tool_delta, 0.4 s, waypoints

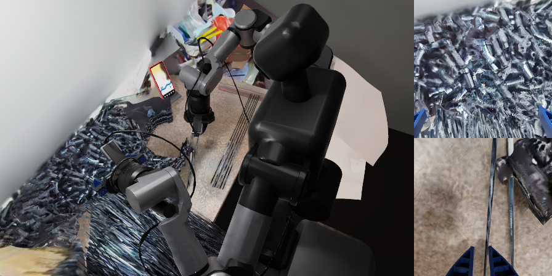R -29 988 807, 1 100 -1, -100 1 8, 13. L -290 781 484, -62 57 54, 66 1 75, 102. Camera 1031, 0 79 61, 100 0 0

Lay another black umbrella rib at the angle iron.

R496535501500499493499
